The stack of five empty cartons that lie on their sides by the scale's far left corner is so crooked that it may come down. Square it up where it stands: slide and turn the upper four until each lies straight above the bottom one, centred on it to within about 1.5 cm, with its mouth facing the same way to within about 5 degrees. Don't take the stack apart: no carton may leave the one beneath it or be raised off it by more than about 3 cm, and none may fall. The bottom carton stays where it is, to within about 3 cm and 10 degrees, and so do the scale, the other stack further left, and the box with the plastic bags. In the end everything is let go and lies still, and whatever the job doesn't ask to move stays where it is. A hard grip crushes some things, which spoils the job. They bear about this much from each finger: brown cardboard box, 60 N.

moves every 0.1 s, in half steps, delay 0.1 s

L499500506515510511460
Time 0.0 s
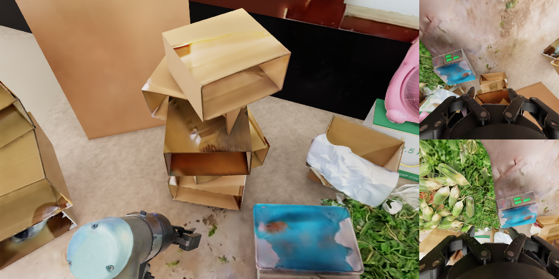C551 R619665274517588544406501534087 L480661324517587547406499534087

L498498513529520521460
L498496521546532534460
L498494523553536538471
L499496527562542547486
L500494529567546550500
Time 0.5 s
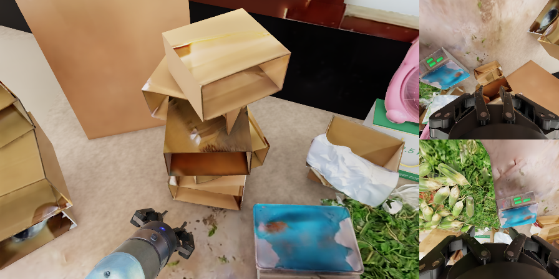C551 R619665274517588544406501534087 L479660328511573568418468547044

L500494531572550555500
L500492531572550555500
L500494529572550555500
L500492529572548553500
L499494525567544550500
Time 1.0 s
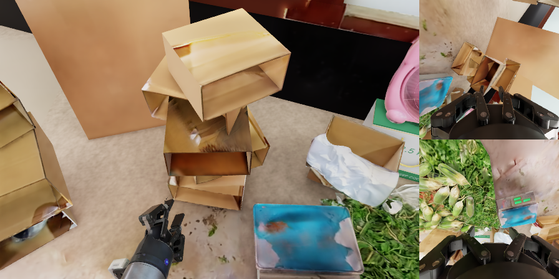C551 R619665274517588544406501534087 L480659334519536591457419541042

L500494522560540545500
L500496518551534539500
L500498518544530534500
L498500511524518520500
L499502504509508506500
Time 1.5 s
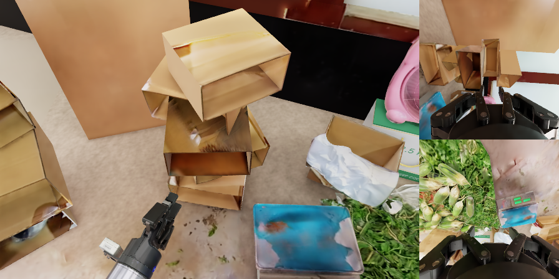C551 R619665274517588544406501534087 L480658339542502591497400504042

hold
hold
hold
hold
L518480519500492500500
L534460536500486500500
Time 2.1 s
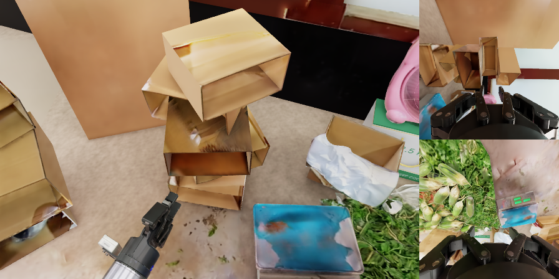C551 R619665274517588544406501534087 L480658340544500590500400500042

L563430559500478500500
L569418570500474500500
L590402584500470500500
L594394591500466500500
L599390594500464500500
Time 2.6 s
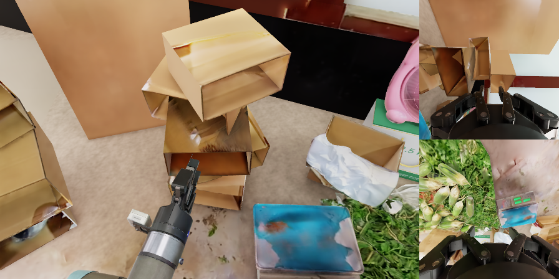C551 R619665274517588544406501534087 L494641355526500596500400500042

L599388594500464500500
L591398588500468500500
L586408581500470500500
L568424566500476500500
L558438554500480500500
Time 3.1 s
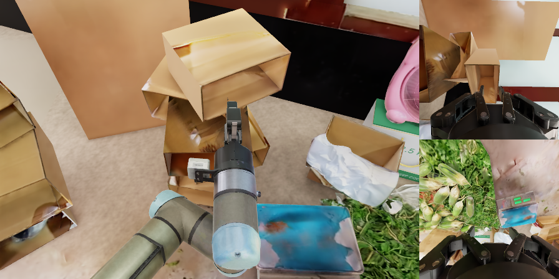C551 R619665274517588544406501534087 L515617375500500600500400500042

L530466529500490500500
L515486511
hold
hold
hold
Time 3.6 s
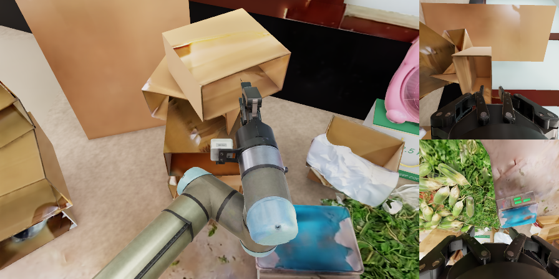C551 R619665274517588544406501534087 L521611380493500600500400500042

L500498533500492498500
L501496567500486498500
L498498611500482500500
L493500626500486500500
L488502615500492500500
L488502592
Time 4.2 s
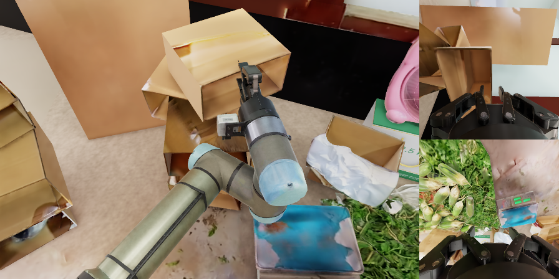C551 R619665274517588544406501534087 L520610397485500599500400500042

L491502557500500500460
L493502538500500500460
L499502515500500500460
L499502506500500502475
L500502502500500502490
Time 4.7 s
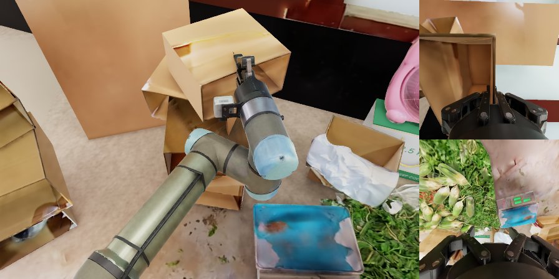C551 R619665274517588544406501534087 L518611410484500599500400500008

L500500500500500500495
L500502502500500500495
L500502502500500500495
hold
hold
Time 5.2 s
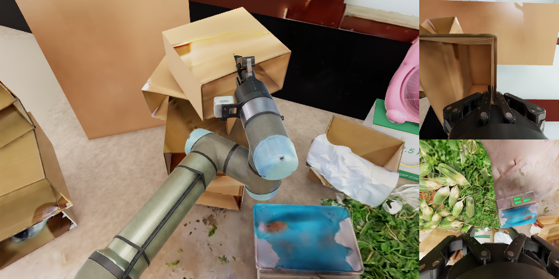C551 R619665274517588544406501534087 L518611410484500599500400500005

hold
L500490500
L500480500502500502495
L488478500502508502495
L476482503502516502495
L456490505500532500495
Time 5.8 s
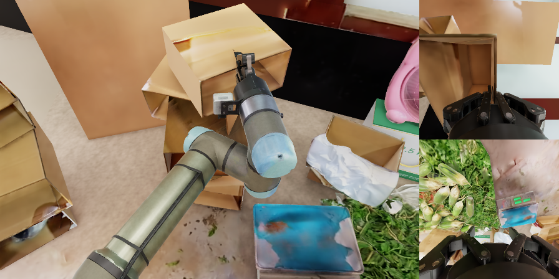C551 R619665274517588544406501534087 L518608410485499599501400499005

L446492505500540500495
L428496508500550500495
L423496511502554500495
L416496517502558498495
L418496519500558498495
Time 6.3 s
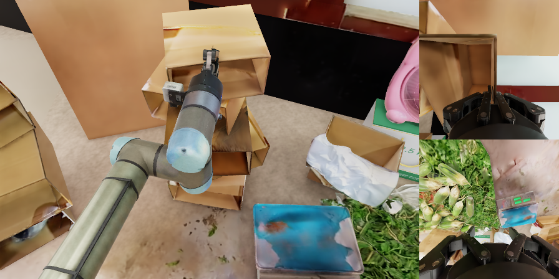C551 R619665274517588544406501534087 L503608413522499598500400499005

L423496522500552500495
L431498522500548500495
L447498519502536500495
L458498517500528500495
L481498508500514500495
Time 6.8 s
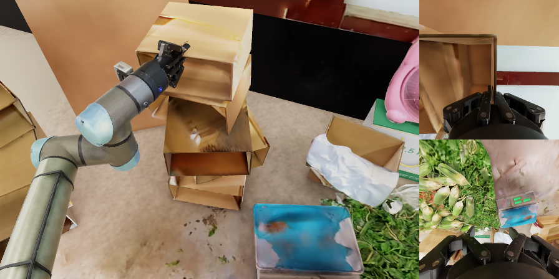C551 R619665274517588544406501534087 L488607417555499583499400499005

L491498504500506500495
hold
hold
hold
hold
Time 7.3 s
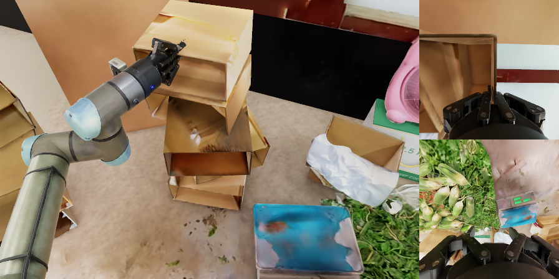C551 R619665274517588544406501534087 L486607418560499580499400499005

L500512500
L500522500
L500524500
L500516500
L500508500500500500537
L500504500500500500537
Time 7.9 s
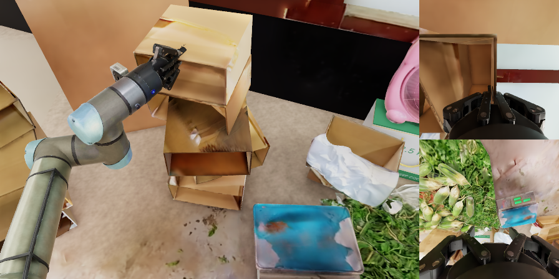C551 R619665274517588544406501534087 L486611418560499580499400499005

L483502477500500500537
L464502454500500500524
L441504422500500500512
L432506408
L436536413
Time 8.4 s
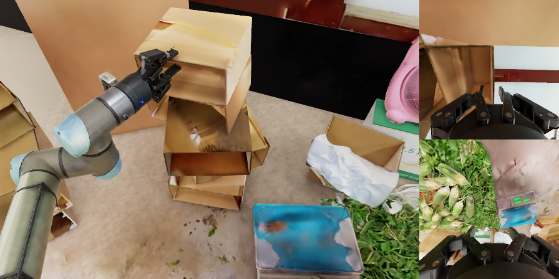C551 R619665274517588544406501534087 L479612409560499580499400499042

L445564429
L465602458498500502500
L477616476
L490608490
L491592494
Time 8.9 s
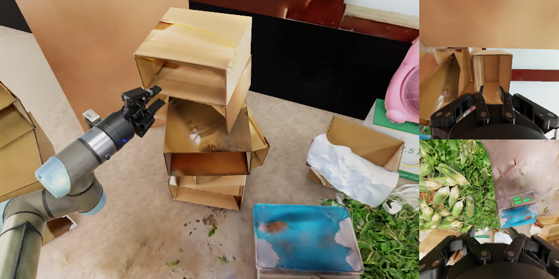C551 R619665274517588544406501534087 L469631397560500580500400500042

L495550497
L498522498
hold
hold
L522500526
L544500554
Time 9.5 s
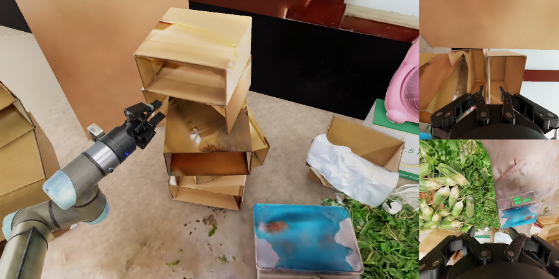C551 R619665274517588544406501534087 L468640397560500580500400500042

L569500588
L577500601
L572500592
L560500574
L537500543498502500460
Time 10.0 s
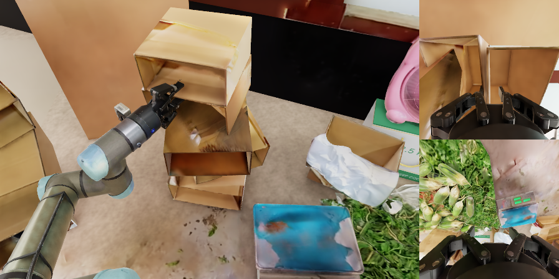C551 R619665274517588544406501534087 L482640416560500580500400500042

L524500528498502500460
L510500510500502500460
L505500505502500500475
L502498500502500500490
L502498500500500500491
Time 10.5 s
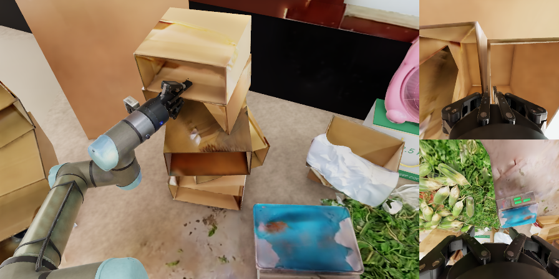C551 R619665274517588544406501534087 L486640421561500580500400500009

L504498499500500500491
hold
hold
hold
hold
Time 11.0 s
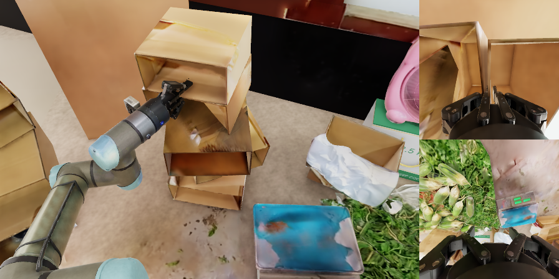C551 R619665274517588544406501534087 L487640421560500580500400500009

L500488498
L500478498504500499491
L507478482504494499491
L516484468502486500491
L531494441500474498491
L538498425500466500491
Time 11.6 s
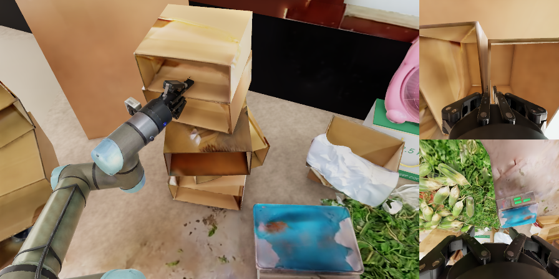C551 R619665274517588544406501534087 L488636417556499583500400499009

L542502414500464500491
L542500416500464500491
L536500434500470500491
L528502447500476500491
L513514475500486500491
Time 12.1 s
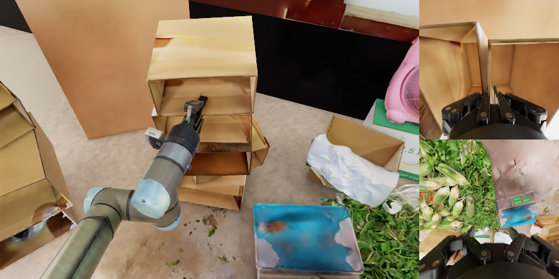C551 R619665274517588544406501534087 L497636400532498595500400498009

L506524489
L500524500
L500520500
L500512500498500500533
L500510502498500500533
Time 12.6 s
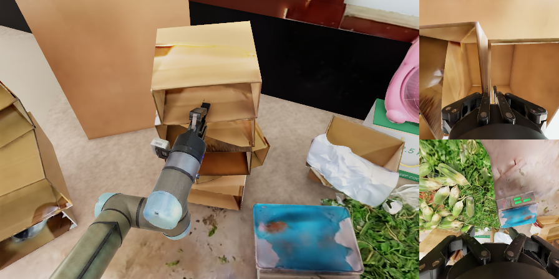C551 R619665274517588544406501534087 L498639397528498596500400498009

L490508471498500500533
L482506442500500500521
L470510404500500500509
L465516389
L468552394
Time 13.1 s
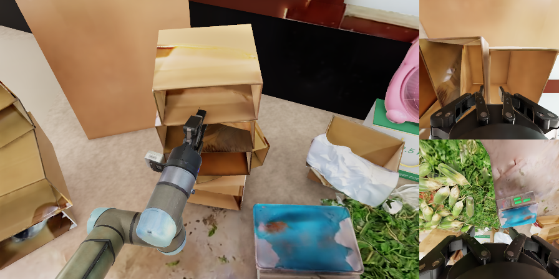C551 R619665274517588544406501534087 L495641385528498596500400498042

L474582411
L485618446496500501500
L490630461
L496622480
L497604484
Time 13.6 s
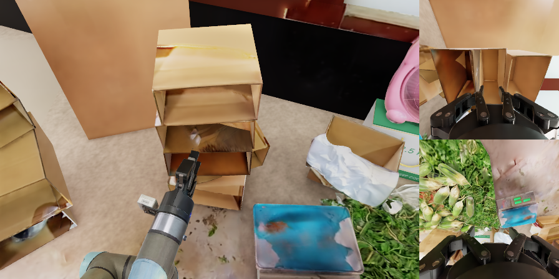C551 R619665274517588544406501534087 L491661369528499596500400499042

L498558492
L498528498
L498504500
L498504500
L500504500
L500506500
L500504500
hold
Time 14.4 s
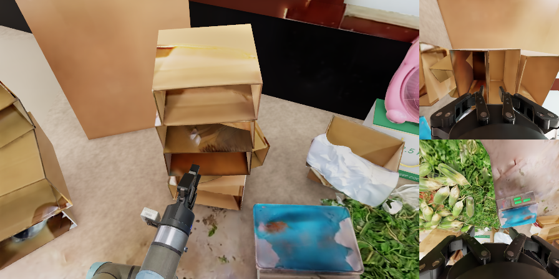C551 R619665274517588544406501534087 L491671368528499596500400499042

hold
hold
L509500533
L520502567
L532500608
L537502621
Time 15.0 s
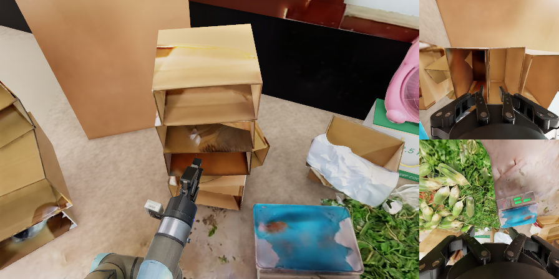C551 R619665274517588544406501534087 L493671375528500596500400500042

L532500610
L528500588
L517500554498500500460
L511500534498500500460
L502500512500500500460
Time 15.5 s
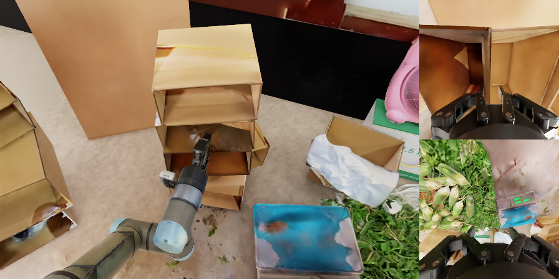C551 R619665274517588544406501534087 L499671395528500596500400500033

L501500506500500500475
L500498500500500500490
L500498500500500500491
L500496500502500500491
L500496500502500500491
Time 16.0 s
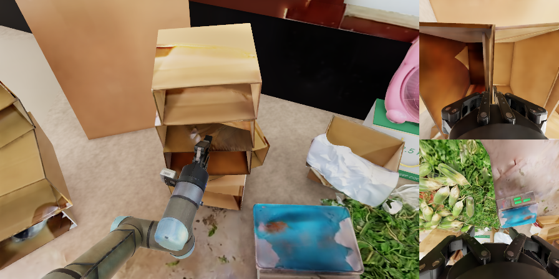C551 R619665274517588544406501534087 L499672397528501596500400501010

hold
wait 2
L500488500502500500491
L500478500504500499491
L513476512504492499491
L523480524502486500491
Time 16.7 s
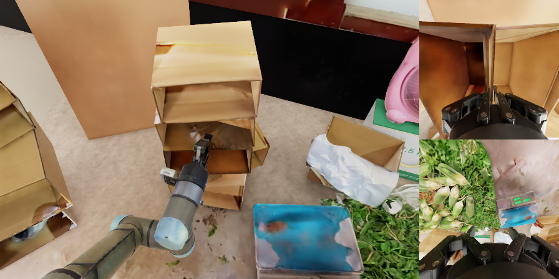C551 R619665274517588544406501534087 L499670397528499596500400499010

L544492546500476500491
L551498561500472500491
L561502569500468500491
L559502570500468500491
L548502558500472500491
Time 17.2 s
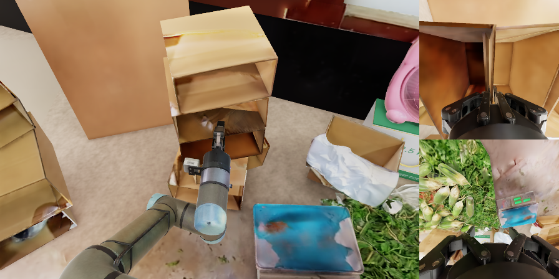C551 R619665274517588544406501534087 L510668409508499600500400499010

L540502547500478500491
L519512523500488500491
L510524510
L500526500
L500518500
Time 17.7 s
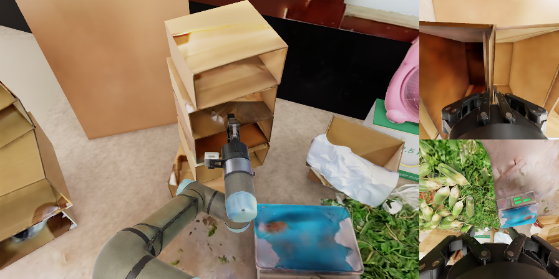C551 R619665274517588544406501534087 L516670416495498600500400498010

L500510498500500500533
L500506498500500500533
L500506469500500500533
L502506438500500500521
L504510397500500500509
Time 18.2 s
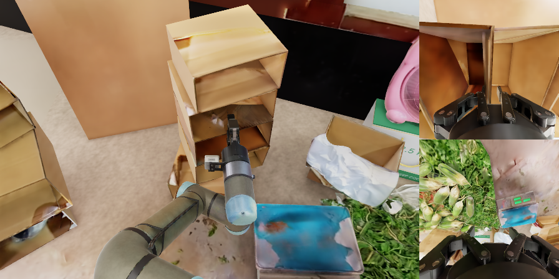C551 R619665274517588544406501534087 L516672413495498600500400498038

L505512381
L500550390498504500500
L496580411498508500500
L493618444498512500500
L494634462498514500500
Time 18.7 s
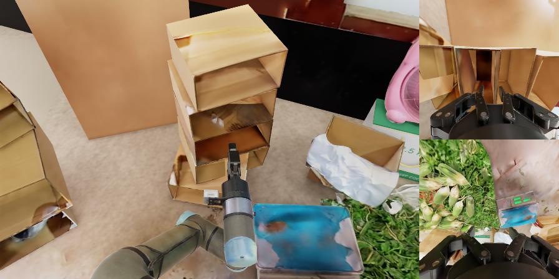C551 R619665274517588544406501534087 L516679392498498600500400498042

L492624481496512501500
L491604486496510501500
L494556493
L495528497
hold
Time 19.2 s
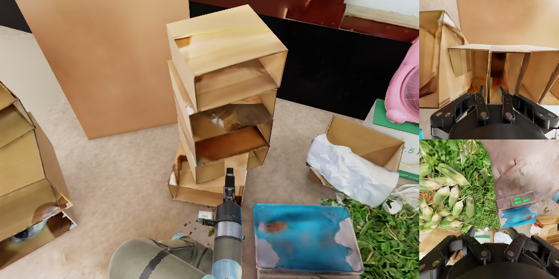C551 R619665274517588544406501534087 L515703386506500600500400500042

hold
hold
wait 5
L503500534
L506500568
L508500611
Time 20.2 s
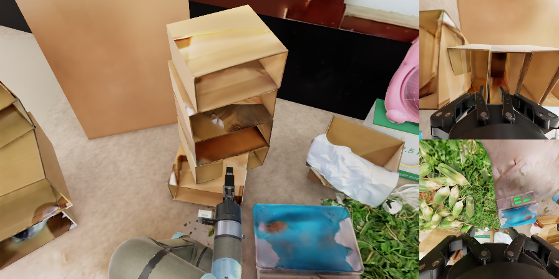C551 R619665274517588544406501534087 L515703387506500600500400500042

L509502625
L507502615
L506504591
L505502554500500500460
L503502534500500500460
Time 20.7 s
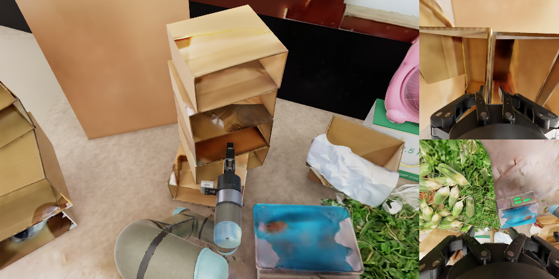C551 R619665274517588544406501534087 L516703412506500600500400500042

L503502514500500500460
L501502506500500500475
L500498502500500500490
L500500500500500500491
L500500500500500500491
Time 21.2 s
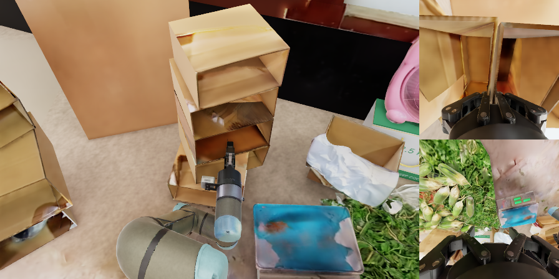C551 R619665274517588544406501534087 L517704416506500600500400500009

L500488500504500501491
L500478500509500502491
L487476488509510502491
L473482475504522501491
L449488457502538500491
